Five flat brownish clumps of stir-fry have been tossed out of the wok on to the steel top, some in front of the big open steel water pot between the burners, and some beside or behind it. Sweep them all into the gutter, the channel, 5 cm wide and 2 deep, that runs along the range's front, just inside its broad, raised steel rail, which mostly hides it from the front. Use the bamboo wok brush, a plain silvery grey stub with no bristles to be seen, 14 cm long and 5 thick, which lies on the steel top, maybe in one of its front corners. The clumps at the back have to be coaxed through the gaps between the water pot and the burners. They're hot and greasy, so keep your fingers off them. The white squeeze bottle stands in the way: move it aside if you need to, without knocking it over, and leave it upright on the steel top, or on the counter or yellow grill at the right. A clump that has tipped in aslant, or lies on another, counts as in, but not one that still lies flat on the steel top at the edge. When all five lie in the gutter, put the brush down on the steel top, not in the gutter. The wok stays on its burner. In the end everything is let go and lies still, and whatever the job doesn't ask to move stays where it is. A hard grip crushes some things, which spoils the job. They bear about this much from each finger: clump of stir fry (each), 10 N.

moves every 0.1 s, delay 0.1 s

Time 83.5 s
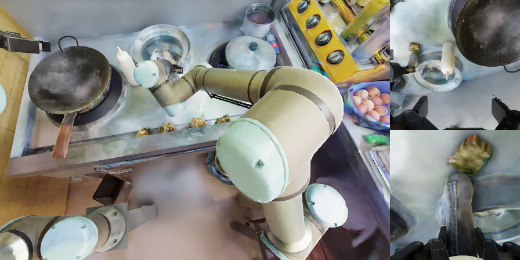C570 R469663386512570570401500517041 L391588341523574563406500534088

R492503497
R493503497
R493503498
R493503498
R494503499
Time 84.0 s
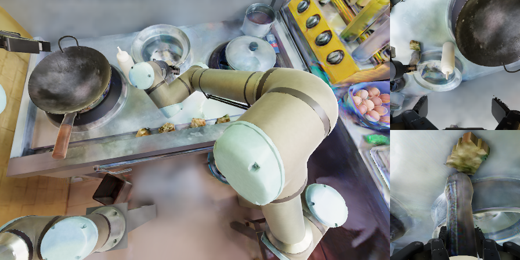C570 R466663385512570570401500517041 L391588341523574563406500534088

R494503498
R496503499
R496503499
R496503499
R496502499
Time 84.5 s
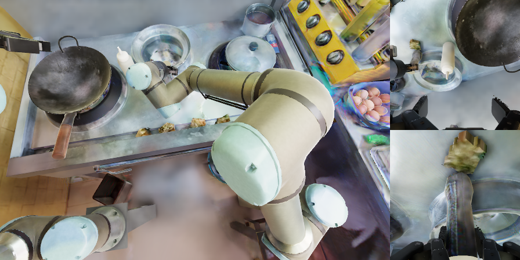C570 R464663384512570570401500517041 L391588341523574563406500534088

R496502499
R497503499
R496503499
R497503499
R497502500
